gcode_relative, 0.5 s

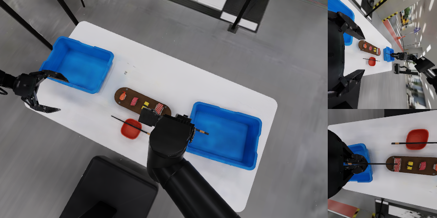R 512 -234 155, 27 -11 -96, 96 8 26, 4. L 414 216 217, 24 -87 -44, -97 -21 -11, 104. Camera 393 -204 820, 21 11 -97, 42 -91 -1

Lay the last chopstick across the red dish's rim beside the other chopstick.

T1 G91 G1 X-33.7 Y60.5 Z-20.1 A-0.3 B2.0 C-1.7 S0.0
